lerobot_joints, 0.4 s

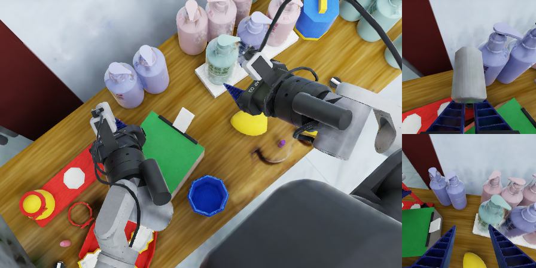R joints 21 -42 6 -143 -14 51 -63, 349 -265 276, 81 11 -58, 14 -99 0, 56. L joints -36 23 -56 -90 -13 52 26, 486 -2 176, 79 -25 -56, -30 -95 1, 14. Camera 173 -1 1135, 15 -14 -98, -68 -73 0
{"right_j1.pos": 20.8, "right_j2.pos": -41.8, "right_j3.pos": 5.5, "right_j4.pos": -143.2, "right_j5.pos": -13.8, "right_j6.pos": 51.4, "right_j7.pos": -63.2, "right_grip.pos": 54, "left_j1.pos": -36.2, "left_j2.pos": 23.4, "left_j3.pos": -55.9, "left_j4.pos": -90.4, "left_j5.pos": -12.5, "left_j6.pos": 52.2, "left_j7.pos": 26.2, "left_grip.pos": 13}

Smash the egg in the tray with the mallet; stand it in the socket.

{"right_j1.pos": 20.8, "right_j2.pos": -41.8, "right_j3.pos": 5.5, "right_j4.pos": -143.2, "right_j5.pos": -13.8, "right_j6.pos": 51.4, "right_j7.pos": -63.2, "right_grip.pos": 55, "left_j1.pos": -36.0, "left_j2.pos": 23.0, "left_j3.pos": -56.1, "left_j4.pos": -89.5, "left_j5.pos": -13.0, "left_j6.pos": 51.4, "left_j7.pos": 25.9, "left_grip.pos": 0}
